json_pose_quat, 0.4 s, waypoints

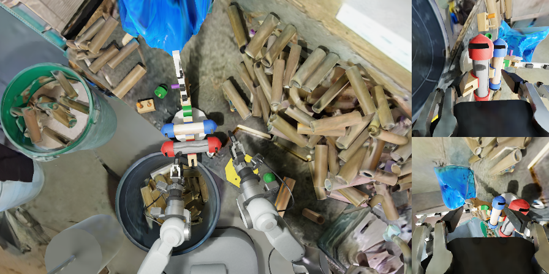R 590 -90 298, 80 30 -52, -52 -9 -85, 92. L 523 103 163, 86 -7 -50, 51 9 86, 73. Camera 518 -3 1321, 8 0 -100, -2 -100 0
{"right": {"position": [0.590, -0.090, 0.298], "rotation": [0.415, -0.691, 0.534, -0.257], "gripper": 0.092}, "left": {"position": [0.523, 0.103, 0.163], "rotation": [0.386, 0.599, 0.627, 0.314], "gripper": 0.073}}

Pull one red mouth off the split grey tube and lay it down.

{"right": {"position": [0.591, -0.089, 0.299], "rotation": [0.417, -0.690, 0.533, -0.257]}, "left": {"position": [0.517, 0.102, 0.156], "rotation": [0.385, 0.602, 0.626, 0.311], "gripper": 0.074}}
